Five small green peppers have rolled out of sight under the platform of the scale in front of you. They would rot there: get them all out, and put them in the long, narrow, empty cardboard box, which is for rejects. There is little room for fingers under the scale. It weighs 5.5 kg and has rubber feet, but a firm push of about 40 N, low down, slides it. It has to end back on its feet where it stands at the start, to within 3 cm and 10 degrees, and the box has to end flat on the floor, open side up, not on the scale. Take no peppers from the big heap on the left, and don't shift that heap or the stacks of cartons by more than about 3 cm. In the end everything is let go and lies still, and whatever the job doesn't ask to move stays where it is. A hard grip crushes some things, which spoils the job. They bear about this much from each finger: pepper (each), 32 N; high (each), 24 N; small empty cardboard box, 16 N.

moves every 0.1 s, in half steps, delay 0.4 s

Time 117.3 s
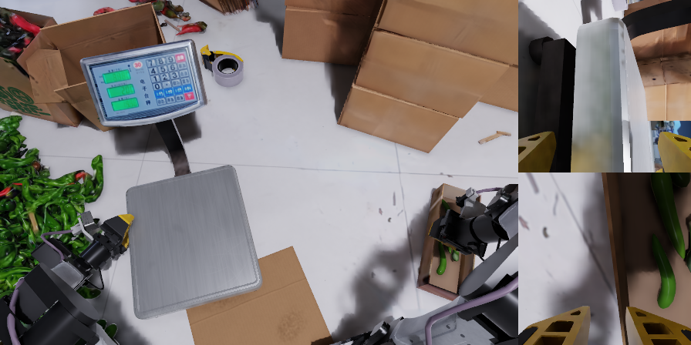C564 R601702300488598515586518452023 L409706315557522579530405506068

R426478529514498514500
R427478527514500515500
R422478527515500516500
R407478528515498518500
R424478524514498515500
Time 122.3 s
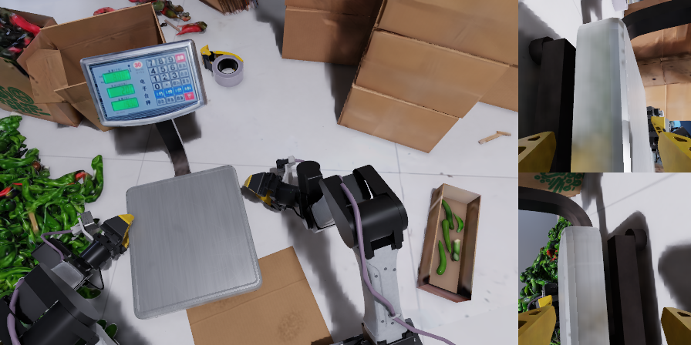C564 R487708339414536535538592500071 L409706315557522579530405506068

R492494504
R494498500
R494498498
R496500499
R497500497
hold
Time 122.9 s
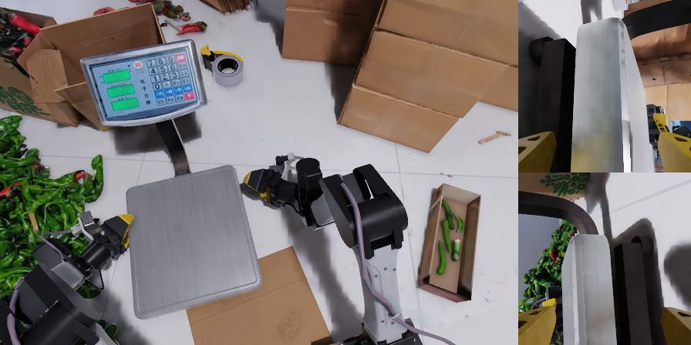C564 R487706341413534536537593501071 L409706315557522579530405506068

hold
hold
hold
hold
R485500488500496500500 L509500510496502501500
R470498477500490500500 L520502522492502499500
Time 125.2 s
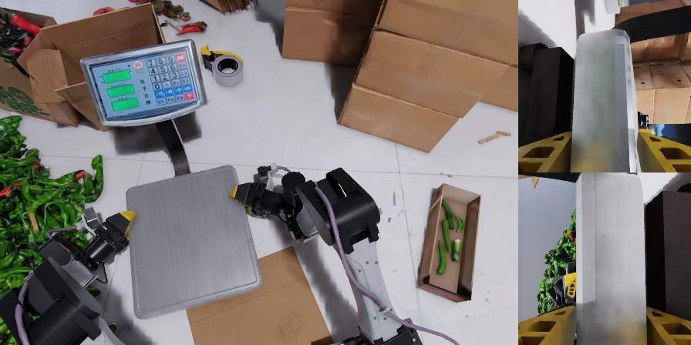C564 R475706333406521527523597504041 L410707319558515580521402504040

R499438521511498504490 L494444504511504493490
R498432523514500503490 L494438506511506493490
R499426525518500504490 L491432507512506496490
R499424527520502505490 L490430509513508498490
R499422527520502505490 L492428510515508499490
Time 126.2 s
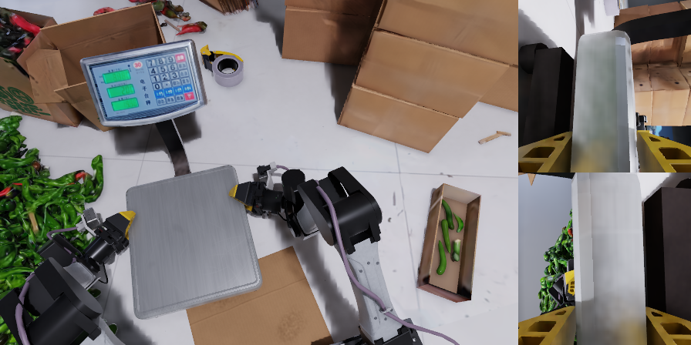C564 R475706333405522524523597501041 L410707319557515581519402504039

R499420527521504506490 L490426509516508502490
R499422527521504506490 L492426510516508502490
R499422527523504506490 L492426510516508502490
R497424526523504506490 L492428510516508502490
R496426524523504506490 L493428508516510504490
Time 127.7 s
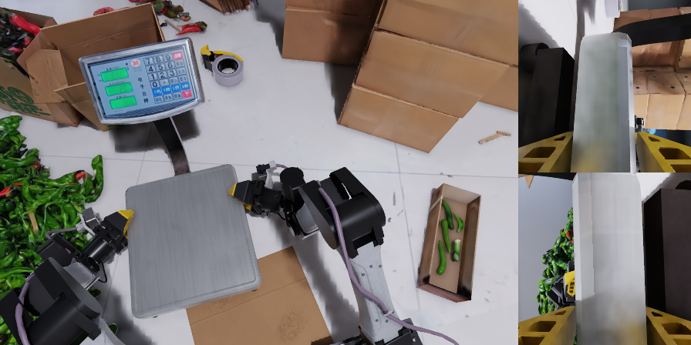C564 R474705333406525525526597500041 L409706319557514581514401508039

R497452509516492508490 L498442499522512510490
R497452509516492508490 L498440499522512510490
R497452509516492508490 L498442499524512511490
R497452508518492509490 L498442499524512511490
R497452508518492509490 L498442499524512509490
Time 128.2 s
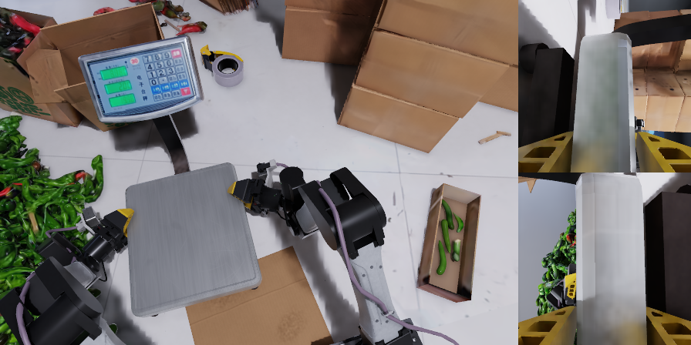C564 R474704334407525527526597500041 L409706320557515581513401509039

R506456508518492509490 L505442498524512509490
R510460508518492509490 L515446499523512508490
R517466506516492508490 L529452496523512508490
R526472503517490506490 L543462494521514507490
R535478504515490505490 L556468492517516506490
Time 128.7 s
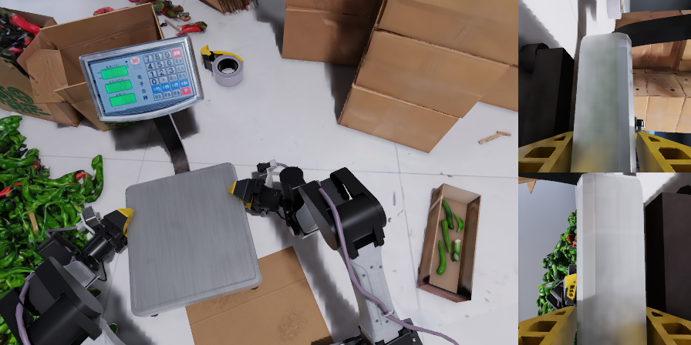C564 R474704335407525527526597500041 L409706320556515581513401509039

R538480505513490507490 L565472496515516505490
R542482507514490507490 L573472497517516506490
R544482507514492507490 L579474499515516505490
R547486506513494507490 L578478496513516507490
R551494506511494506490 L579488494511514506490
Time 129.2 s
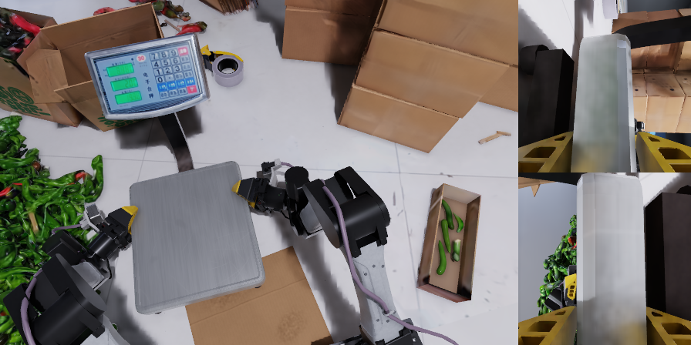C564 R479704335407524529525597501041 L414706322556514582514401507039

R554498509508496507490 L581492493511512506490
R555502511508496507490 L580494495511510506490
R556502509506498506490 L579496494509510505490
R557506508502498505490 L580502490505508504490
R557510506501500504490 L580508490503506503490
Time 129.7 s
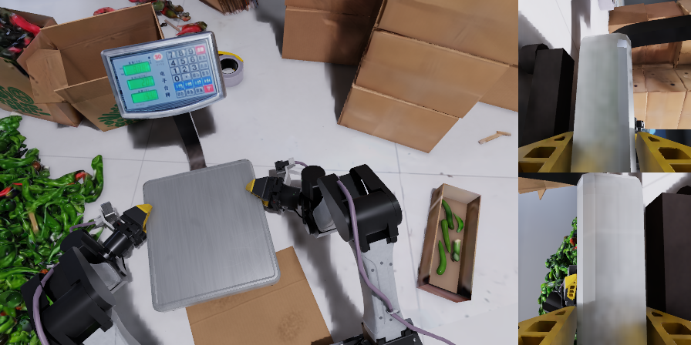C564 R487704337407522530524597504041 L422705323557512581515401504039

R559508508498504506490 L577508492
R560508511498504506490 L579510492
R561508513498504506490 L580512490
R562506516499506504490 L580512490
R562506516499506504490 L581514489
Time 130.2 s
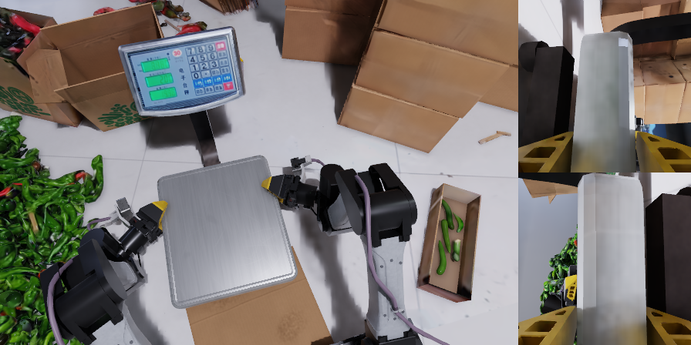C564 R498703338407518532522597509041 L432703324559510580516401500039

R564506517499510504490 L581518487497504503490
R565506519499512504490 L583518487497506503490
R564506523499512504490 L583518487497508503490
R561504526501510504490 L584518485497510503490
R559504530501508504490 L585520484497510503490
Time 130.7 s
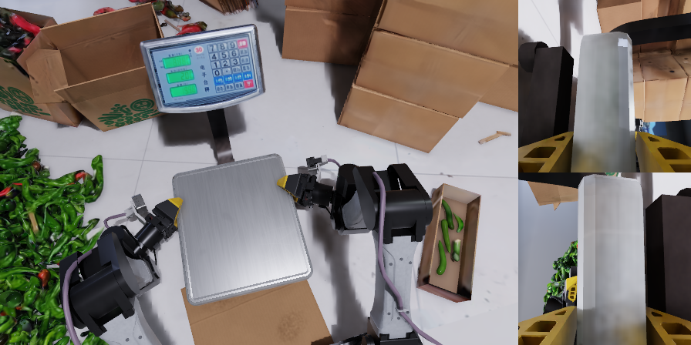C564 R508703339408516534521597509041 L442703326560509580516401499038

R559506532499506504490 L586522480496510505490
R561506532 L588524479494512504490
R566502536 L591524477494514504490
R564496542504500501490 L593518478499516504490
R560488547508498503490 L591512477501516504490
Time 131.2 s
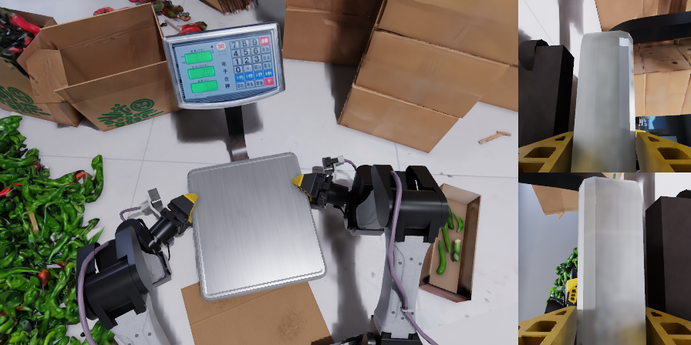C564 R518702340409515538519598509040 L452702329563510577517401499038

R560482547510498501490 L592508475502518505490
R558480544512498502490 L593506472504522506490
R560476545514496503490 L597504471506522506490
R563474544514496503490 L601502473506524506490
R569474544516498502490 L610502471508526507490
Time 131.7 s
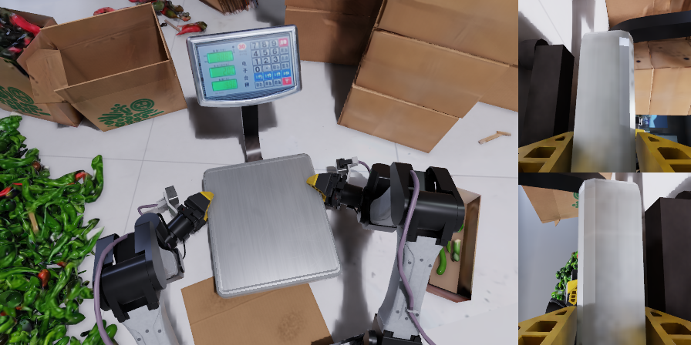C564 R528706341410517539520598503040 L462705330564514575516401505038

R572474541516500504490 L614502473510526508490
R573474539518504504490 L614502473510528508490
R569476538518506504490 L613504470512528508490
R563476537518506504490 L608506471512530508490
R554478534518502504490 L601508468512530508490
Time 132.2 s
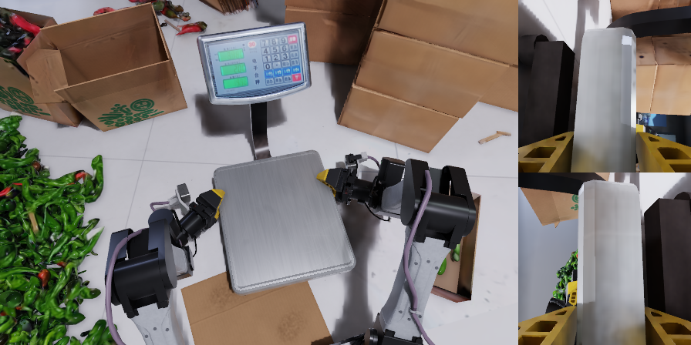C564 R535706344409518538520598502040 L469706332565516574515401508038

R548478532517500506490 L592508467512530508490
R544476531517498506490 L591508467514530509490
R545476529517498506490 L590508468514530509490
R546476527519498507490 L592508469514530509490
R546476525518500509490 L594508470516530510490
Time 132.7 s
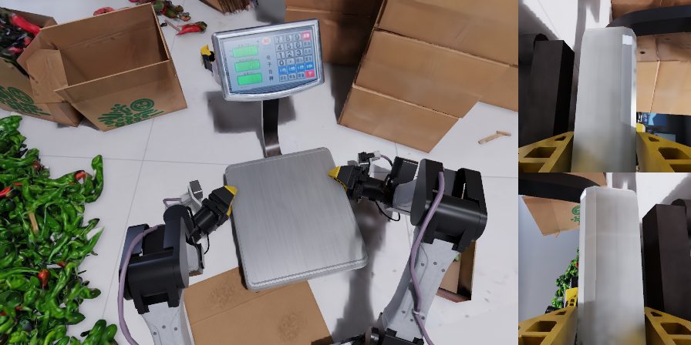C564 R543706346412519543521598501040 L477706333566517573515402509038

R547478523518498509490 L594510470516532510490
R541480521516496508490 L590510468516532510490
R529478519518494509490 L578510466516530510490
R523478519518494509490 L575512468516530510490
R524478517516494510490 L577512470517530511490
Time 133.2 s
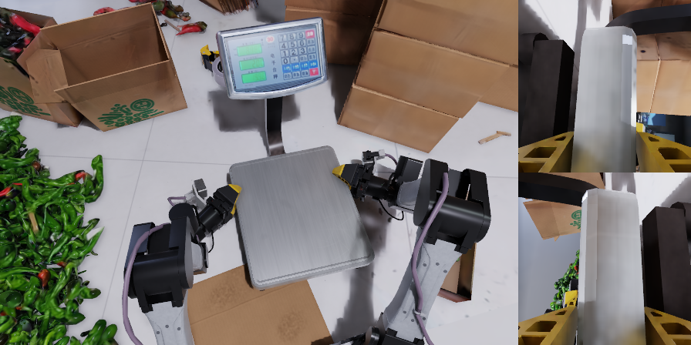C564 R546706348413519546522598501040 L480705334566517573514402510038

R521480514517492511490 L575512468517530511490
R500500500500500500490 L500500500500500500490
hold
R501500498 L504500499
L506500494
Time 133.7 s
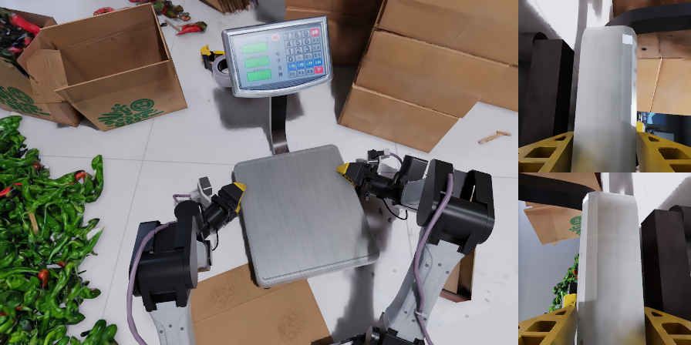C564 R549706349414520547523597500041 L483705335567518572514402511038

R501502496 L506500494
R501502496 L506500494
R503502497 L508500494
R503502497 L508498494
R501502496 L506500494
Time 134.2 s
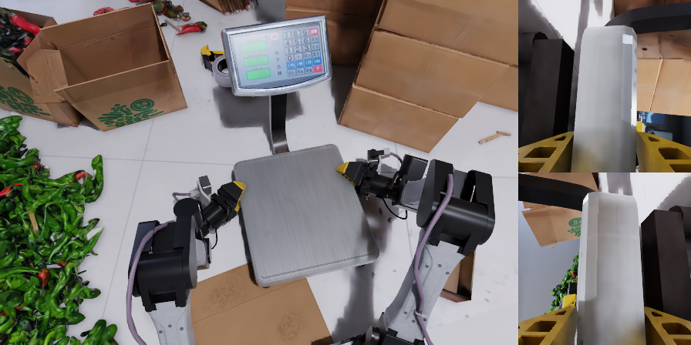C564 R548705349415521548524597499041 L482706336568518571513402512038

R502502494 L506500494
R502502494 L506500494
R502502494 L509500493
R502502494 L508500494
R502502494 L506500494
R502502494 L506498494
R502502494 L508500494
R502502494 L508500494
R502502494 L506500494
R502502494 L506500494
R502502494 L509500493
R502502494 L508500494
R502502494 L508500494
R500520489497500503490 L506520489499498502490
R499534485490500503490 L503536486495496502490
R498546482486502503490 L502550484493496502490
R498548482486502503490 L502554482491494501490
R497556478482502502490 L501564479489494502490
R496562475480504503490 L499572478489494502490
R496566475478504503490 L498576476487492502490
R495572473475504504490 L500582477484492503490
R494576470475504504490 L499588474484492503490
R494578470473504503490 L499590474484492503490
R494578470473504505490 L499590474482492502490
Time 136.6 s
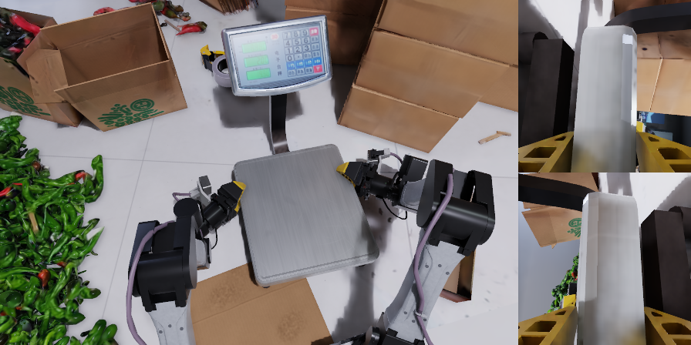C564 R549705349415521548524597499041 L482706336568518571513402512038

R494578468473504505490 L499590474482490502490
R493578468473504505490 L499590474482490502490
R493578468473504505490 L497590473482490502490
R493578468472504507490 L497590473482490502490
R493578466472504507490 L497590473482490502490
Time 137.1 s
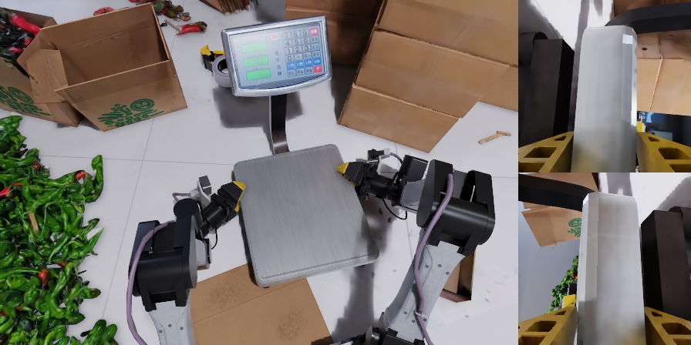C564 R548705349415521548524597499041 L482706336568518571513402512038

R491578465472504507490 L497590473482490502490
R491576465472502507490 L496590475482490502490
R491576465472502507490 L497590473482490502490
R491574465472502507490 L497590473482490504490
R489574464471502509490 L497590473482490504490
R490574462471502509490 L496590475482490504490
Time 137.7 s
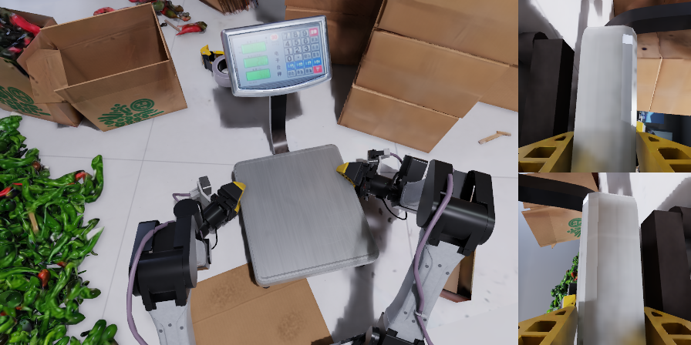C564 R548706349415521549524597499041 L482706336568518571513402512038

R490574462471502509490 L497590473482490504490
R489572464473502510490 L496590475482490504490
R489572464473502510490 L497590473482490504490
R489572464471502509490 L497590473482490504490
R489572464473502510490 L497590473482490504490
R491572465474502508490 L496590475482490504490
R491572465473502510490 L496590475482490504490
R491572465474502508490 L497590473482490504490
R491568467474502508490 L494586475482490502490
R493566468476502506490 L494584476484490503490
R495562473477502505490 L490580480484488503490
R496560475480504503490 L490578481486488503490
R497560478480504501490 L489576483486486503490
R497560480480506501490 L488576485486486503490
R499560480481506500490 L486576486486486503490
R498560482481506500490 L485574488488486504490
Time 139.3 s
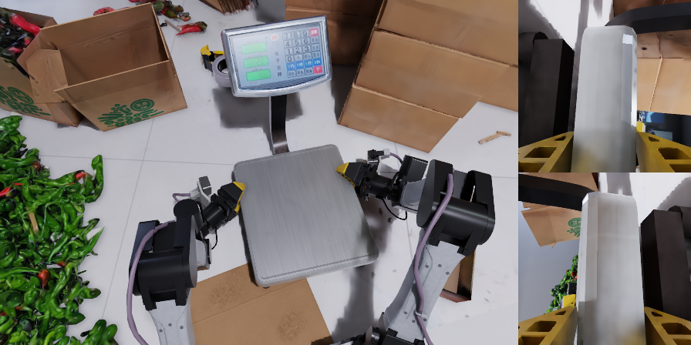C564 R548706349415522548524597499041 L482706336568517571513402511038

R498560482481506500490 L486574486488486504490
R498560482481506500490 L486574486486486503490
R498560482481506500490 L486574486486486503490
R498560482481506500490 L486574486488486504490
R498558482481506500490 L486574486488486504490
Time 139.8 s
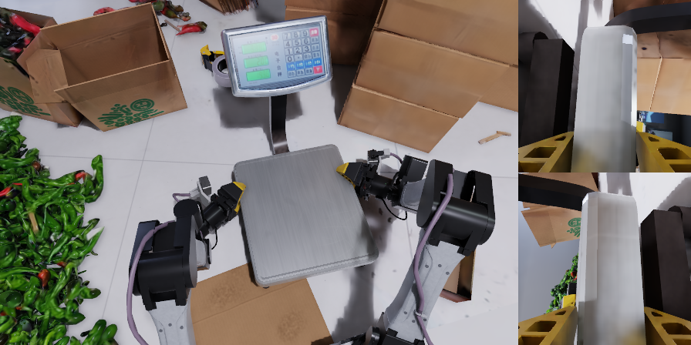C564 R548706349415522548524597499041 L482706336568517571513402511038

R498558482481506500490 L486574486486486503490
R498558482481506500490 L486574486486486503490
R498558482481504500490 L486574486486486503490
R498556482481506500490 L486574486486484503490
R498552487482506498490 L486576486485484501490
R498552487482506498490 L486578486483484500490
R499540491486506497490 L488576487485484501490
R500530494489504496490 L488576487487484502490
R501524496491504497490 L490576488487486502490
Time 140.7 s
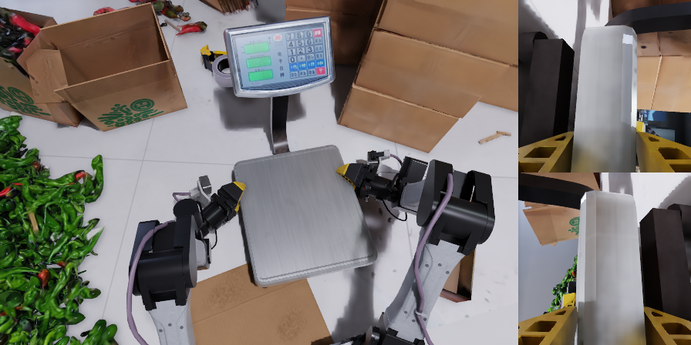C564 R549706348415520548523597500041 L482706336568517571515402509038

R501524498492504497490 L489574490486486503490
R502518501493504495490 L489572490486486503490
R503514503495504496490 L491572490488486504490
R504508506498504495490 L490570492490486505490
R506506506499504496490 L492570493490486505490
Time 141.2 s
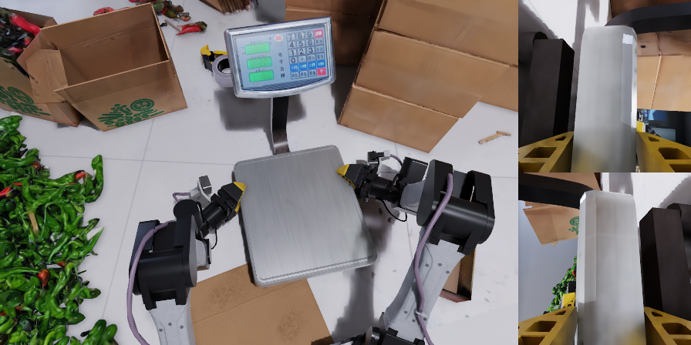C564 R549706348415520548523597501041 L482706336568516571515402508038

R507506509500504494490 L492568493490486505490
R507506511500504494490 L491568495490486505490
R508506513500506494490 L491566495490486505490
R508504513501506492490 L493566495492486506490
R508504513501506492490 L493566495492486506490
R508504513501506492490 L491566495490486505490
R508506513501506492490 L489566496490486505490
R508504513501506492490 L491566497490486505490
R508504513501504492490 L491566495490486505490
R508504513501504492490 L491566495492486506490
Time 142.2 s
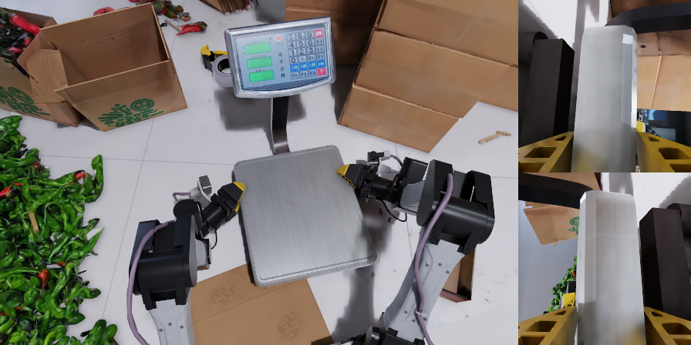C564 R549706348415520548523597501041 L482706336568516571515402508038

R508504513501504492490 L491566495490486505490
R508504513501504492490 L491566495490486505490
R508504513501504492490 L491566495490486505490
R508504513501504492490 L491566495490486505490
R508504513501506492490 L491566495490486505490
R507500511502504494490 L491568495490486505490
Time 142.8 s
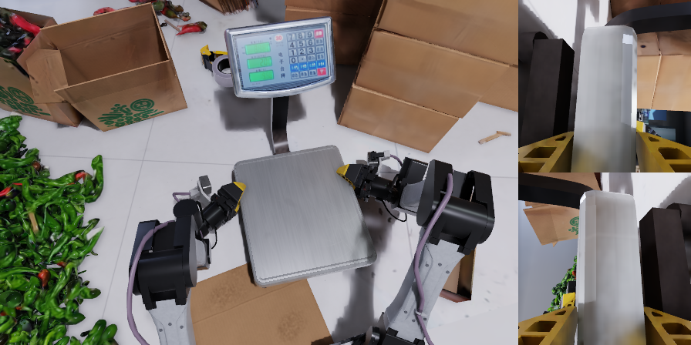C564 R549706348415520548523597501041 L482706336569516571515402508038

R506496508504502495490 L492570493490486505490
R504492508506500496490 L490572492490486505490
R502490505507500498490 L490572492490486505490
R503490503507498498490 L489572494490486505490
R501490503 L489572494490484505490
R499490502506498500490 L491572495490484505490
R500490500506498500490 L489572494490484505490
R500490500 L489572494490484505490
R500490500 L489572494490484505490
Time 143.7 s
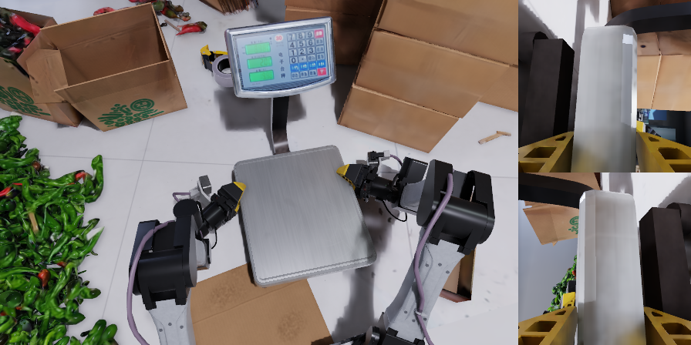C564 R549706348414520548523597500041 L482706336569516571515402508038

R500490500 L489572494490484505490
R500490500 L489572496490484505490
R500490500 L489572496490484505490
R500490500 L489572494490484505490
R500490500 L489572494490484505490
R500490500 L489572494490484505490
R499492497 L489572494490484505490
R498492495504496501490 L490574492490486505490
R494492492503494503490 L490574492490486505490
R491492488504494506490 L491576490488486504490
R490492486504494508490 L490574492488486504490
R489492483501492509490 L490574492490484505490
R487492483501492509490 L490574492490484505490
R488492481503492510490 L488574492490484505490
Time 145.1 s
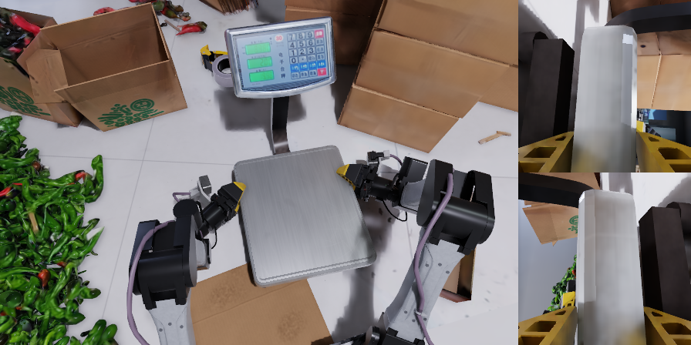C564 R549706348414520547523597500041 L482706336569516571515402508038

R488492481503492510490 L487574493490484505490
R488492481503492510490 L490574492488484504490
R488492481503492510490 L487572493488484504490
R488492481502492511490 L485568495489484507490
R488492481502492511490 L485568495489484507490
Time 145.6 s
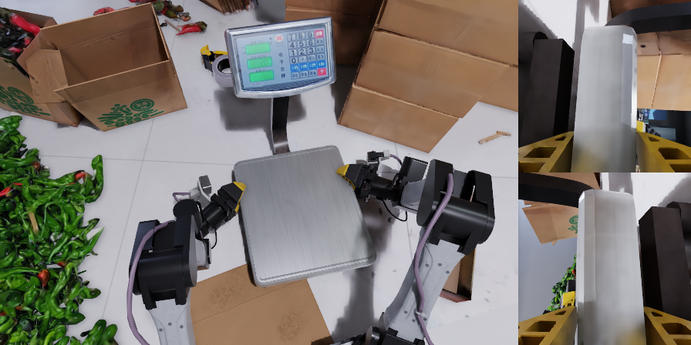C564 R549706348414520547523597500041 L482706336569516571515401508038

R490492481500492511490 L485564495489484507490
R490492481500492511490 L485560495488484509490
R490492481502492511490 L485560495488484509490
R490492481502492511490 L487558495488484509490
R490492481502494511490 L487556493488486509490
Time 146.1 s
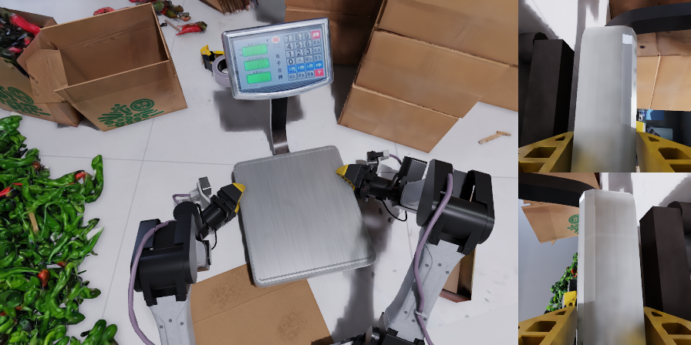C564 R548706348414521547524597501041 L482707336569515571514401507038

R490492481502494511490 L487556493487486508490
R490492481500492511490 L487556493487486508490
R490492481500492511490 L487556493488486509490
R490492481500492511490 L487556495488486509490
R490492481500492511490 L487556495488486509490
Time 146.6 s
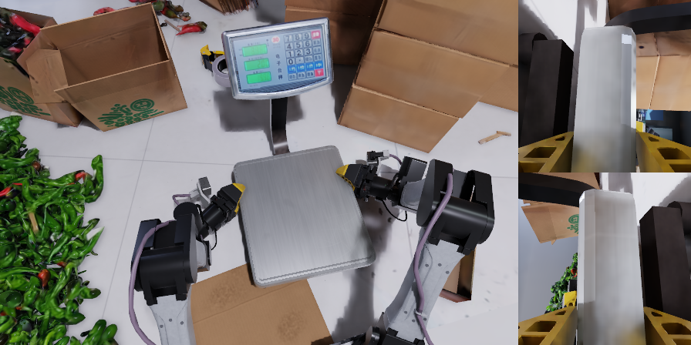C564 R548706348414521547524597501041 L482707336568514572514401506038

R490492481502492511490 L487556493488486509490
R490492481502494511490 L487556493488486509490
R490492481500494511490 L487556495488486509490
R490492481500492511490 L487556493488486509490
R490492481500492511490 L487556493488486509490
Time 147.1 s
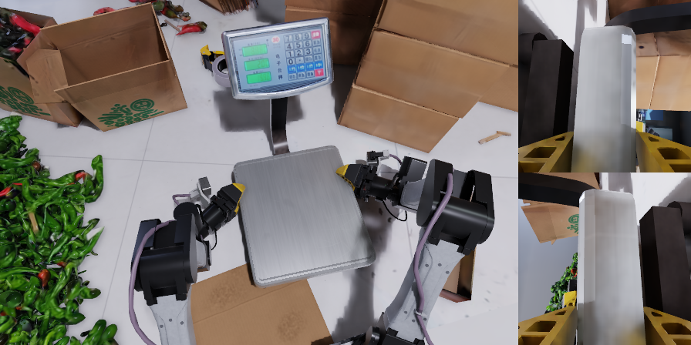C564 R548706348414521547524597501041 L482707336568514572514401506038

R491492484502492511490 L487556495488486509490
R490492481502494511490 L487556493488486509490
R490492481500494511490 L487556493488486509490
R490492481500492511490 L487556493488486509490
R490492481500492511490 L487556493488486509490
